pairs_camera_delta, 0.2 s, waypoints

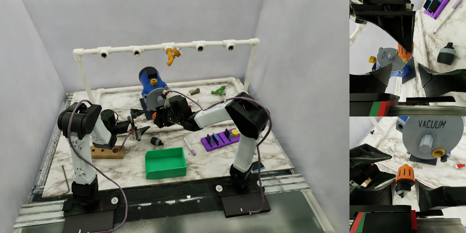R -65 10 1070, -60 -19 78, 79 -30 54, 53. L -140 17 1077, 94 -21 26, 12 95 30, 79. Camera 886, 0 -72 -70

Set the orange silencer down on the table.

R: position x=-2 y=-5 z=-5 rotation rx=-1.5 ry=-1.3 rz=+0.7 grip=-41 | L: grip=-1
